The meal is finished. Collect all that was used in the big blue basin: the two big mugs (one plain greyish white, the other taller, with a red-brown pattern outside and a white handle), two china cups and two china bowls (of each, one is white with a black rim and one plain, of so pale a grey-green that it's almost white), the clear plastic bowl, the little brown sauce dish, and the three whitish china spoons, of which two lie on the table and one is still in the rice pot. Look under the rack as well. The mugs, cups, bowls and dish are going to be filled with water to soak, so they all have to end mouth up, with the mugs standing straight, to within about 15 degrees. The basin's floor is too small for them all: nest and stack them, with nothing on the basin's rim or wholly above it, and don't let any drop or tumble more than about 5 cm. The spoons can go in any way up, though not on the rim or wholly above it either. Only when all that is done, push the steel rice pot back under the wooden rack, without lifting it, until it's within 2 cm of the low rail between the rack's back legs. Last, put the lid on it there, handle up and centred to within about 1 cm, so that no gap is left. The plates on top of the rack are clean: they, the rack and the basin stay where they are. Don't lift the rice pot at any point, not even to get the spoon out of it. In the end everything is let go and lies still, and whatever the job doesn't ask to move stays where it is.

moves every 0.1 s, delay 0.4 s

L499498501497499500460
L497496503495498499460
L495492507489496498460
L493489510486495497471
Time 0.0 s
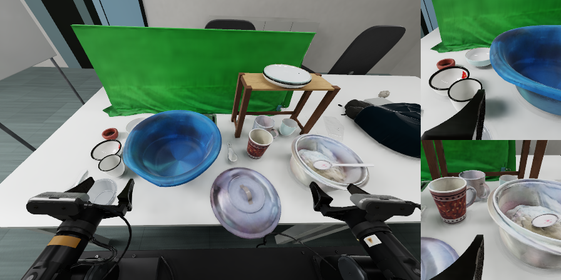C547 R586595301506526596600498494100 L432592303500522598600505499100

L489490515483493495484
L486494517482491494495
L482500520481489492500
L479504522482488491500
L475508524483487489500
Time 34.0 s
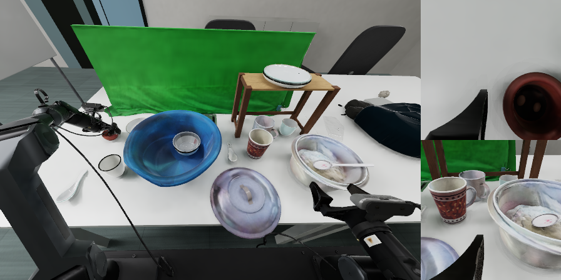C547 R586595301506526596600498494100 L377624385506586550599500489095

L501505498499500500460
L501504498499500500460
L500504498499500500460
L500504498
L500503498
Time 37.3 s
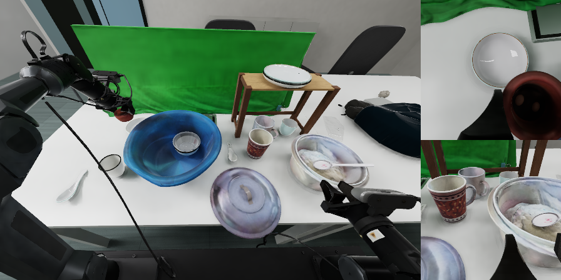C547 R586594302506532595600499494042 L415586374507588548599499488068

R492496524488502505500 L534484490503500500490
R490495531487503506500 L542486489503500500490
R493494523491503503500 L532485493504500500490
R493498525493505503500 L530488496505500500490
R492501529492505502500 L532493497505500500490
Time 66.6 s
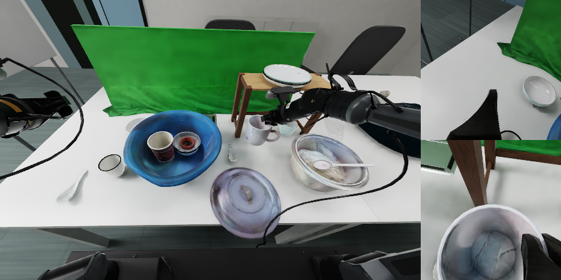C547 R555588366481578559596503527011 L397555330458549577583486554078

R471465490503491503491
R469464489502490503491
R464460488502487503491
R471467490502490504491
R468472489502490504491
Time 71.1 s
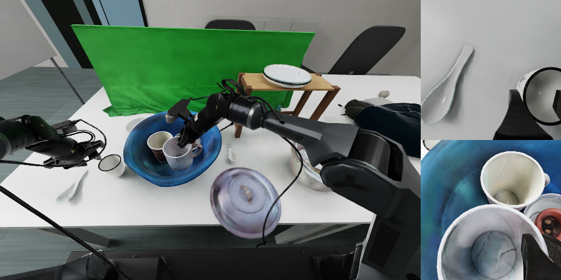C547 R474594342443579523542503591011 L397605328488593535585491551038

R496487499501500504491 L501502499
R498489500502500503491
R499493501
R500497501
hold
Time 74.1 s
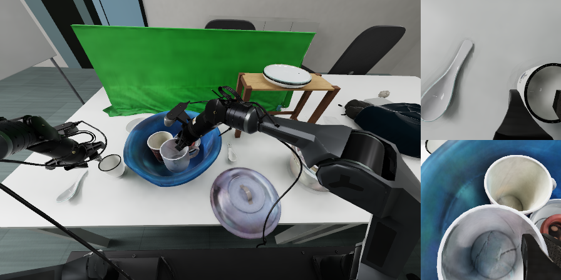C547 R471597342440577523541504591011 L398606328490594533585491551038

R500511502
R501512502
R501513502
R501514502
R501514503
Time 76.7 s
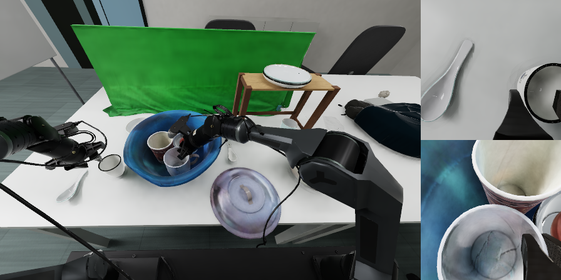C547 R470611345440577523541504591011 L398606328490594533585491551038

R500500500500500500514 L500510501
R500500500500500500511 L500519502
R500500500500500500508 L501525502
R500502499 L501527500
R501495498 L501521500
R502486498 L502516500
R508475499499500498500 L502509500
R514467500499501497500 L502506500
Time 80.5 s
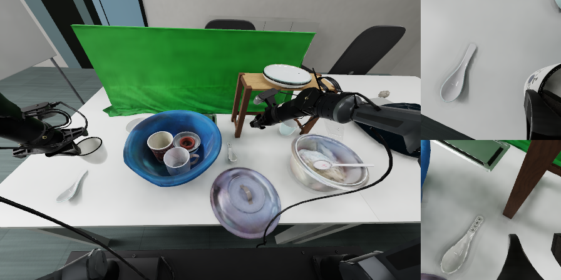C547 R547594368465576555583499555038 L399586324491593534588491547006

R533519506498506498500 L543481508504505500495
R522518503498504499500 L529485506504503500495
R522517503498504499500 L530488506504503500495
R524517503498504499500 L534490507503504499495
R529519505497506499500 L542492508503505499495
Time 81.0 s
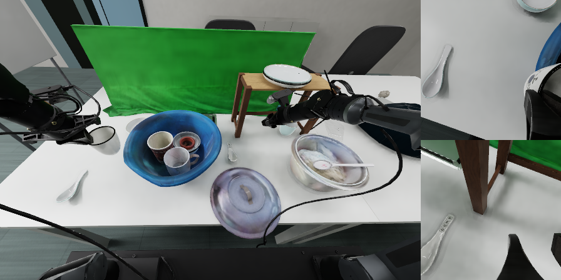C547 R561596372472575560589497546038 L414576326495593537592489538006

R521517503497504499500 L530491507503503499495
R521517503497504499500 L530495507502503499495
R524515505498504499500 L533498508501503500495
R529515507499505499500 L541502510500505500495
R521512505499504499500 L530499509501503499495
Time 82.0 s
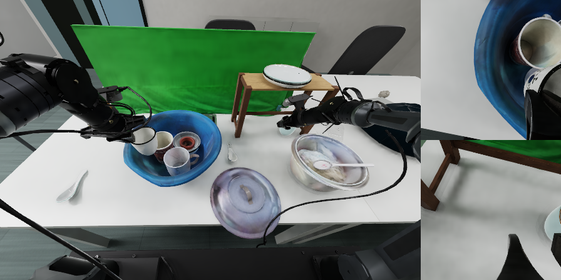C547 R581602377482575563595496532038 L441578328501594535596490526006

R513510504498502499500 L520506510502501500495
R513511504 L518506509502501500495
R511511502 L516505509
R509511502498501500500 L513503508502501500495
R507510501 L511503507
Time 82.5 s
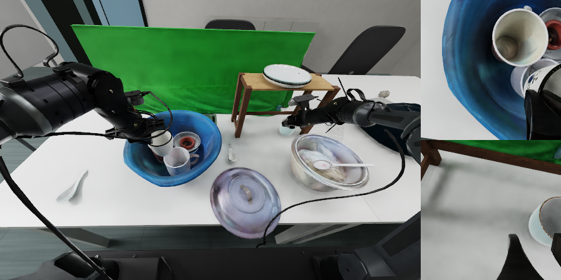C547 R589604380485575565596496526038 L453583331502594534597490521006

R505510501 L510502506
R505509501 L510501506502501499495
R505509501 L510502506
R504509501498500500500 L509501506501501500495
R502509500 L507500505
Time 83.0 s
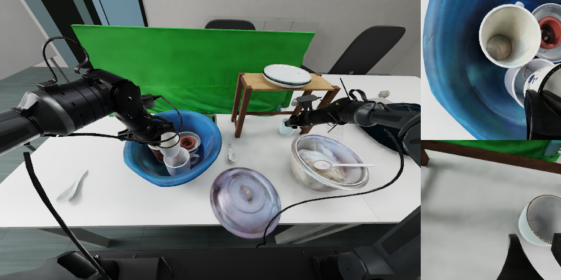C547 R593605382487575565597496524038 L457586332501594534598491520006

R500508499 L505498504
R500508499 L504495504
R500508499 L504494504
R500507498 L503494504
R499505498 L503494504
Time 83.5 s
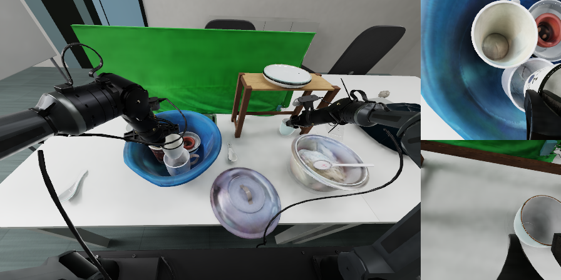C547 R595605382487575565597496524038 L460588333501594533598492519006

R499503498 L503495504
R499502499 L502496503
R499502499 L502497502
R499501499 L501498502
hold
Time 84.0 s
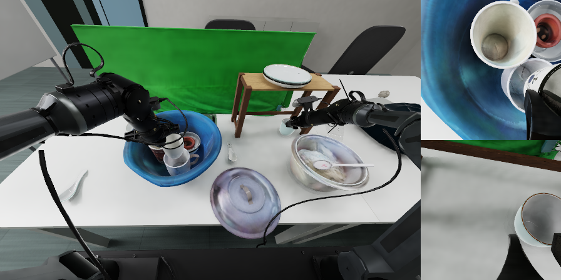C547 R595607382487575564597496523038 L460588333501594533598492519006

hold
hold
hold
R498507510 L500509499
R495514520 L499518498
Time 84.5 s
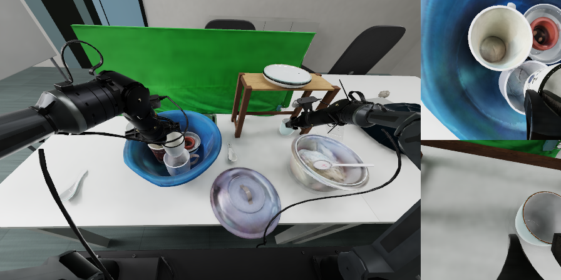C547 R595607382487576564597496524038 L460587334502594535598491519006

R494518526 L499528497
R493518527 L498534495499500500495
R495512522 L499535497
R497508517 L499534498
R499502511 L499529498
R500499507 L498524498
R500497505 L498518497
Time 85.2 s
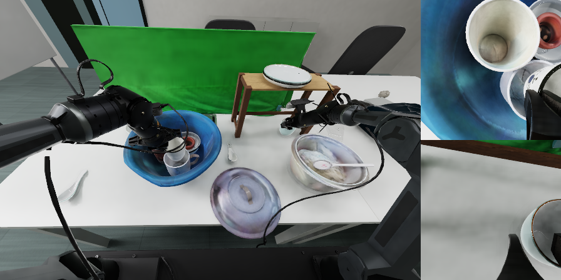C547 R593615390486577562597498524038 L461596334502593535598490519006

R499497504 L498514497
R500497504502500499463 L498510497
R499497504502500499463 L498507497
R500497503502500499477 L498505496
R500499502501500499494 L498505496
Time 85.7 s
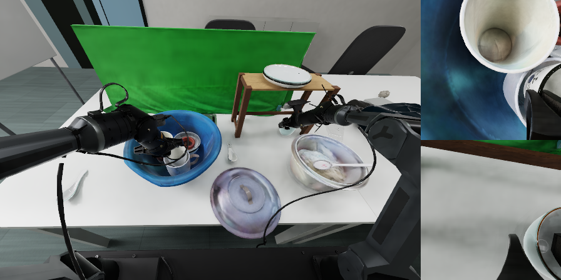C547 R593616391486577562597498524038 L461603334503593536598490519006

R500498501501500499493 L497505496
R500499501500500500493 L498505496
L498504496498500500514
L499502498499500500511
L499502499499500500508
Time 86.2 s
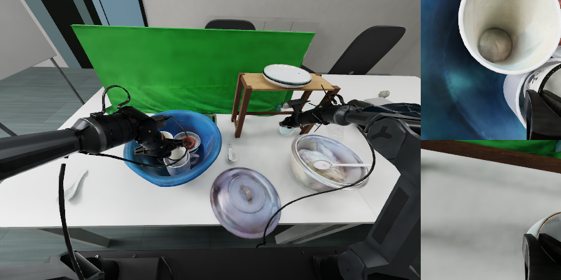C547 R593616392487577563597497524008 L461604334503593536598490519006

L499502498
L499502498
L499501498
L499501498
L499501498
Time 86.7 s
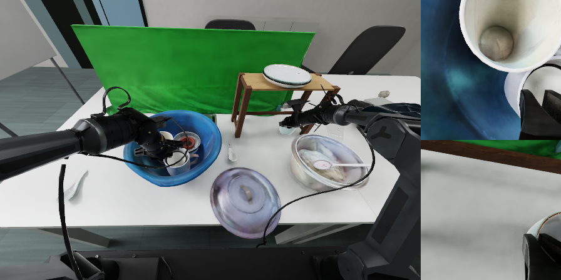C547 R593616392487576563597497524008 L461605334503593535598490519016

R500491493 L499492498
R502483487501500500493 L499483498
R492479477502500499493 L492474498
R484478470 L485466499
R484483474503500499493 L484469499501500500500
R477483479503499499493 L479475498500500500532
R472482482503498499493 L473480497499500500532
R467480481502498500493 L468482496498500500519
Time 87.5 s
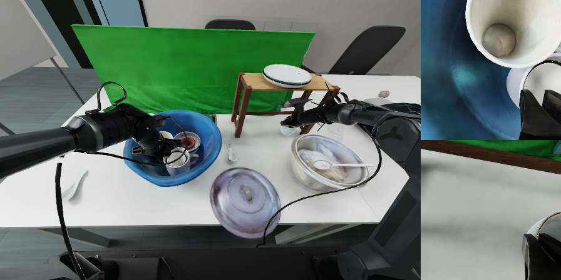C547 R591611387487576563597496524008 L458600333502594533598491519016

R476484486 L476485497
R476484487501498500493 L476487497
R472484486 L473489497500500500500
R466483484500497500493 L467490496500499500500
R472487486 L475492496
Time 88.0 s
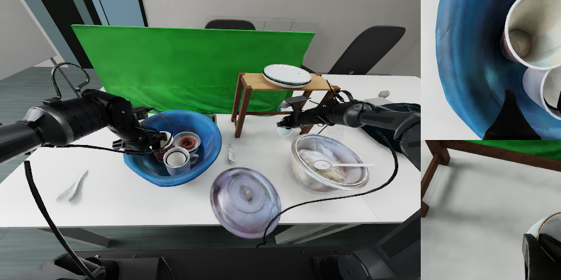C547 R579604379485575564596496528008 L447595331501595530598493521048

R472487486499497500493 L476494495499500500500
R470486485499497500493 L474496495
R466483483499497500493 L469496494498500500500
R472486487499497501493 L476496495
R472485487499497500493 L477498495
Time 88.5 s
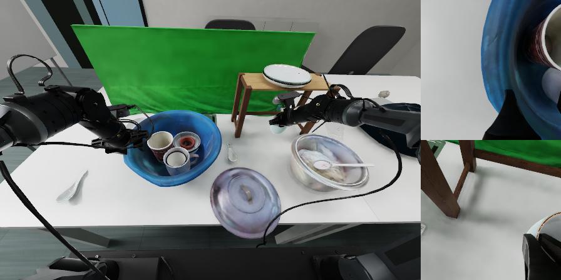C547 R568598375483575564595496531008 L436593330500596529597493522048

R470482488500497500493 L476500495500500500500
R465478487501497500493 L472501495499500500500
R473481490 L479501495
R473482489501498500493 L480504496
R470481488501498500493 L478508496498500500500
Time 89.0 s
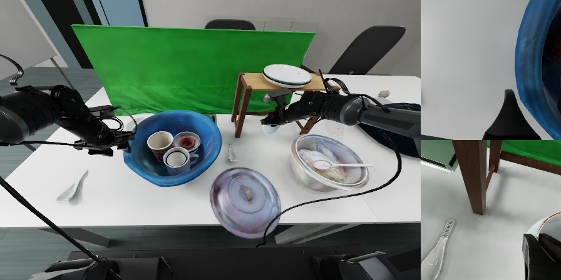C547 R557593370480577561594497535008 L426593328500596526597493523048

R466478487501497500493 L475512496
R473481490 L481510498
R473481489 L482510499499500501500
R470481488501498500493 L480511499
R466478486501498501493 L476514499499499501500
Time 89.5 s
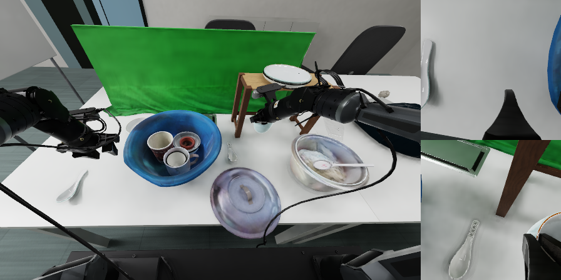C547 R544587365478577560592496538008 L415594326500597525597494524048

R474482489 L482511500
R474483489501498500493 L483511500499500500500
R471482488 L482512500499500500500
R466480487501498500493 L479514500
R473487490 L484511500499500501500
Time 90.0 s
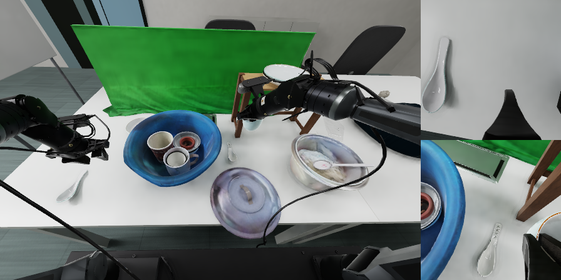C547 R529579360475576559591497542008 L406599324498597523597496526048

R473490490 L484511500
R470490488500498499493 L483512500499500501500
R465488487 L479514499
R473491489 L484510500
R472494489500499499493 L485510500500500501500
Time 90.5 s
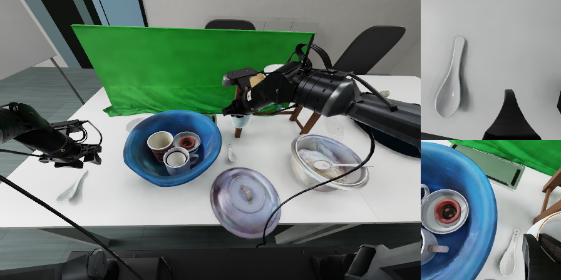C547 R518573356473576560590497544008 L399604324498598521597496526048

R469497488500498499493 L484511500499499501500
R464497487 L481513500
R472498490 L485510500
R472502490500499499493 L485508500
R469506489 L484508501
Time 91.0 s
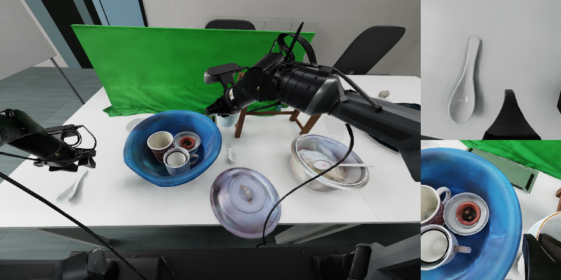C547 R505569351472576559589496546008 L393608323497598520597498526048

R464508487501499499493 L482510501500500501500
R472507489 L485507502
R473511489500499500493 L485505503
R472515489 L483504503
R469520487500499500493 L481506504501500502500
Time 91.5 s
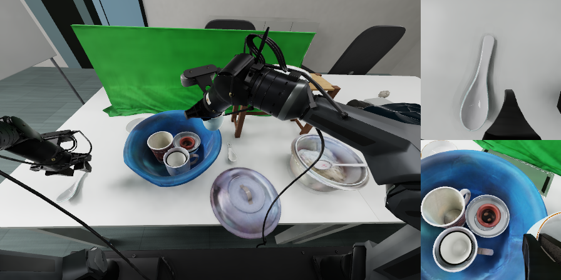C547 R490570345472576558588496548008 L386613321497598517596498526048

R476516490 L485504504
R475517489 L486503504
R472517489 L485503504
R470518489501499501493 L484504504501499502500
R475515490 L486503504
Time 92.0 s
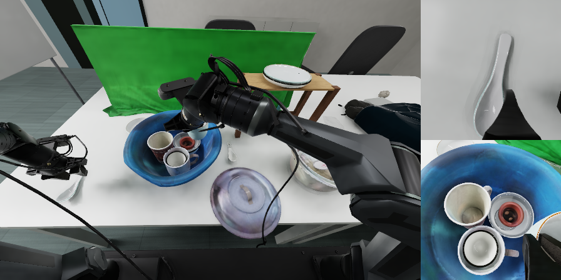C547 R478577339471577557587496549008 L381617320497599516596498527048

R478513492 L488502504
R481510494 L489501504
R483508495502499501493 L489501504
R485507496 L490500504
R487505496502498501493 L491499504
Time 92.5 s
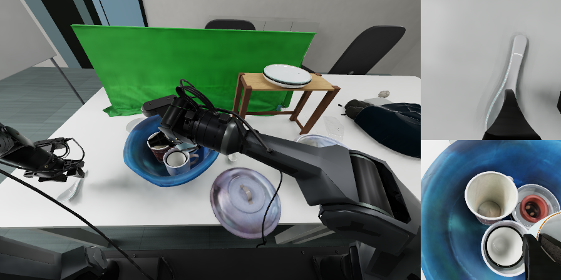C547 R469584334471578556586496550008 L378620320497599515596499528048

R489504497 L492499505
R491503498 L493499505
R491502498 L493499505
R490502498 L493498505
R490502498 L493498505
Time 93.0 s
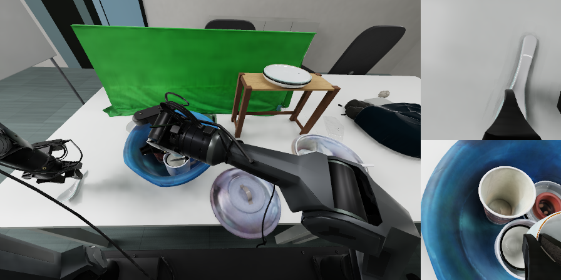C547 R464589332471578556586496550008 L375621319497599515596499528048

R493501499 L494497505
R496500500 L495497505
R498498501 L496497505
R498497502 L496497505
R498497501 L496497505
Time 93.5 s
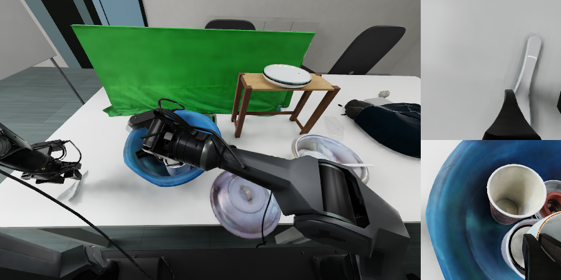C547 R461590331470577556586496551008 L374622319497599515596499527048

R499498501 L496498504
L498498502
L499499501
hold
hold
hold
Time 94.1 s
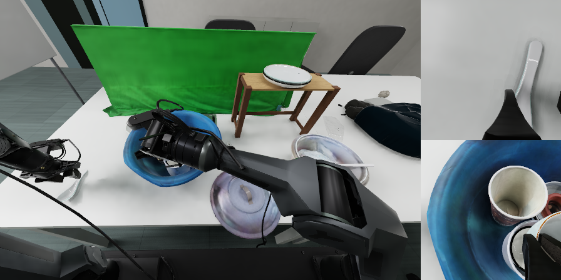C547 R460590332470576557586496551008 L373621320496599517596500528048

hold
hold
hold
hold
hold
R500506500500500498493 L500510500499501500500
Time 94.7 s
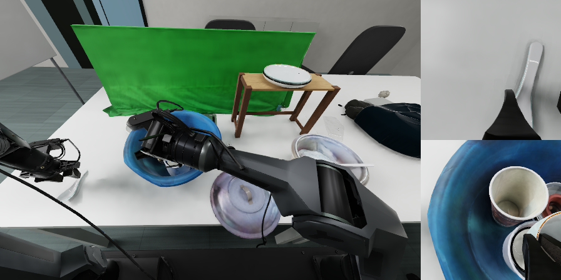C547 R460590332470576557586496551008 L373621320495598517596500528048

R500513499500500497493 L499519500499503500500
R500520499500500497493 L499525500
R500526500 L501526498
R499525500 L502522497
R499521501 L503517497
R499515501 L503510497
R499512501 L503506496
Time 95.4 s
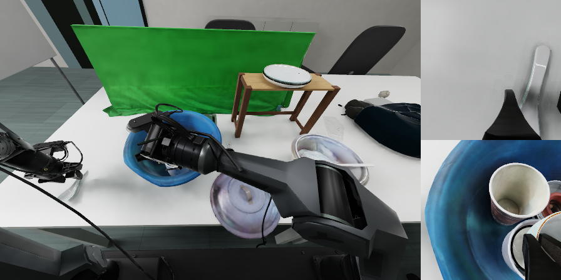C547 R461594331471577557586494551008 L372627321495598517597500525048

R500509501 L503505496
R500507500 L504505496
R500506500499500499514 L504504496499500499460
R500505500500500499511 L504504496499500499460
R500506500500500499508 L503503497499500499466
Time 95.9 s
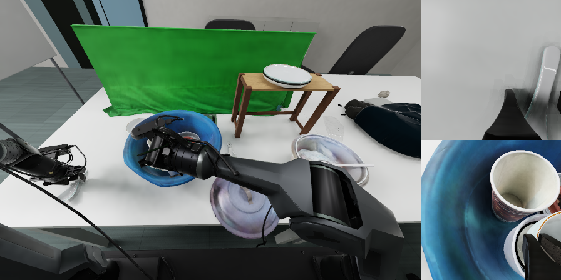C547 R461598331471577557586494551008 L372630322495598517597501525048

R501506500 L502502498499500500484
R501506500 L502502498499500500484
R501506500 L501502498499500500484
R501505500 L501501498
R501504500 L501502498
